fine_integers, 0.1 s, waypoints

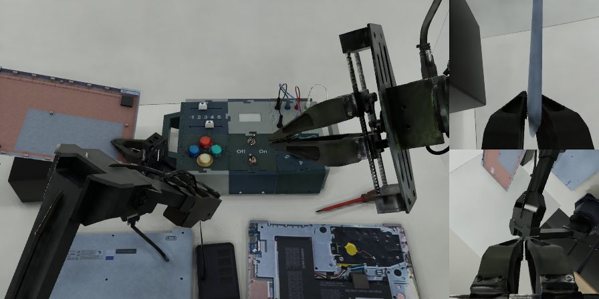R 155 -54 512, 27 81 -52, -73 -18 -66, 0. L 447 185 163, 64 77 7, 11 -18 98, 2. Camera -106 23 827, 62 -4 -78, -7 -100 0
15487,-5433,51241,-18618,10205,2182,0,44656,18482,16304,8316,17359,20052,180

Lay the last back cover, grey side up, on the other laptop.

15557,-5467,51196,-18632,10159,2203,0,43418,16005,20585,11171,14433,21795,0
